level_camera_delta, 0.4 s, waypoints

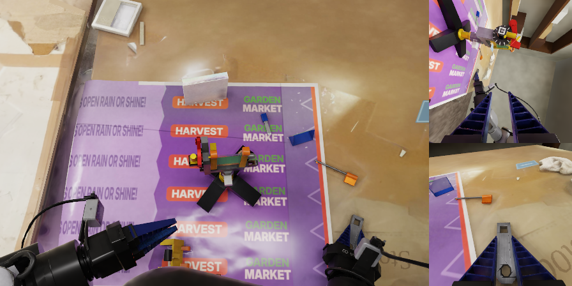R 332 851 91, 36 44 82, 91 1 -40, 26. L -79 653 79, 87 16 46, 3 -96 27, 32. Camera 862, 0 94 34, 100 0 0

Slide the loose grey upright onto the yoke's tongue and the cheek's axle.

R488458509493506509474 L500500500500500500501
